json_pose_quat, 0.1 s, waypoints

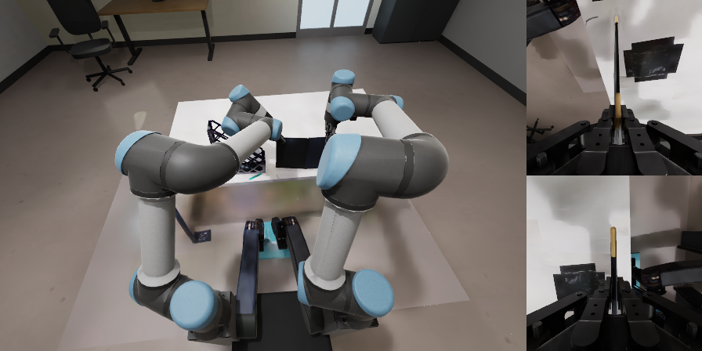R 630 -273 216, 0 0 -100, -100 3 0, 7. L 647 -63 214, -8 -61 -79, 99 -12 0, 7. Camera -116 44 914, 62 -1 -78, -6 -100 -3
{"right": {"position": [0.630, -0.273, 0.216], "rotation": [0.001, 0.697, -0.717, -0.001], "gripper": 0.007}, "left": {"position": [0.647, -0.063, 0.214], "rotation": [0.214, 0.706, 0.629, -0.245], "gripper": 0.007}}

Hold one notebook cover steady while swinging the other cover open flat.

{"right": {"position": [0.631, -0.272, 0.215], "rotation": [0.000, 0.696, -0.718, -0.001], "gripper": 0.000}, "left": {"position": [0.648, -0.063, 0.216], "rotation": [0.211, 0.707, 0.630, -0.241], "gripper": 0.046}}
